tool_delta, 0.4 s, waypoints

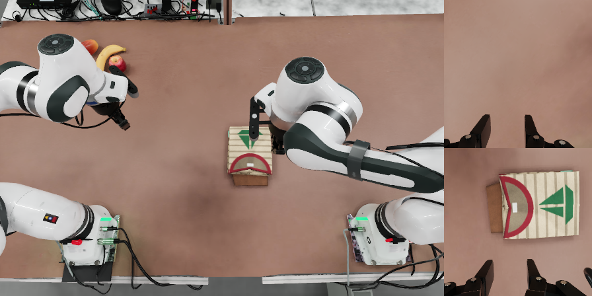R 149 765 307, 0 100 -1, 6 1 100, 40. L -343 776 389, 0 100 0, 68 0 -73, 39. Camera 1036, -2 93 36, 100 2 0

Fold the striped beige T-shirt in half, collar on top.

R500499499500500500499 L500500500500500500501
